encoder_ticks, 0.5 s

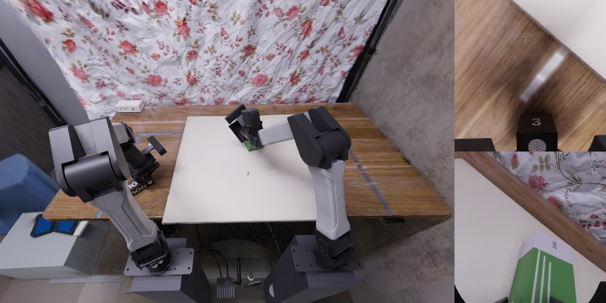R joints 26 122 75 21 10 -25, 531 -48 59, 87 23 -43, 43 -79 45, 49. L joints 23 100 64 -49 10 72, 279 383 30, 16 -12 -98, -75 -66 -4, 31. Camera -149 37 634, 69 0 -72, -2 -100 -2
2338,3432,2896,2286,2159,1765,49,2315,3181,2776,1495,2159,2866,31

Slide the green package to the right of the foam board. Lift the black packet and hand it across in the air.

2128,3290,2654,2343,2001,1682,50,2315,3155,2847,1372,2156,2858,0
